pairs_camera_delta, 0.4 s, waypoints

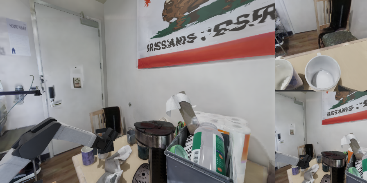R -236 400 745, -37 32 87, 92 -3 40, 72. Camera 562, -1 -99 -13

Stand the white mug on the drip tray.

position x=-2 y=+0 z=+13 rotation rx=+2.5 ry=-0.1 rz=+0.4 grip=+1
